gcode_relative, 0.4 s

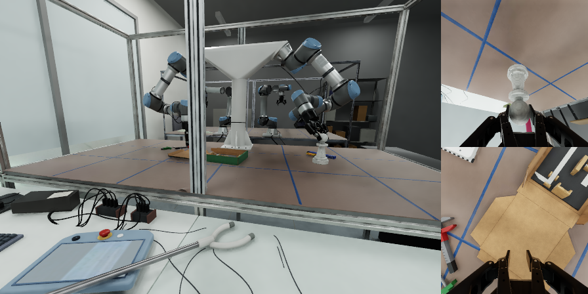R 388 -322 83, -1 0 -100, 90 43 -1, 40. L 615 544 191, 55 38 -74, -58 82 0, 49. Camera 1688 256 341, -95 -23 -20, -24 97 0

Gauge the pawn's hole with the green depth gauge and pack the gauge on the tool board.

T1 G91 G1 X0.6 Y1.0 Z-0.2 A-0.1 B0.3 C-0.4 S39.8
T2 G91 G1 X0.0 Y0.0 Z0.0 A0.0 B0.0 C0.0 S8.6
